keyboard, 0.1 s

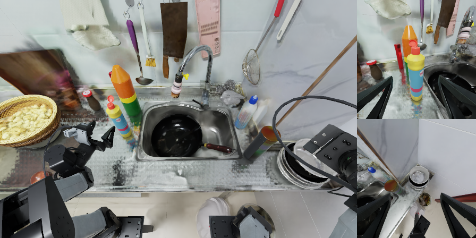R 363 312 128, 60 64 48, 62 0 -78, 97. L -320 502 336, 27 2 96, 96 0 -27, 91. Camera 695, -1 80 60, 100 2 0

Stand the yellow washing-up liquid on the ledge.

L> d5 f1 w6
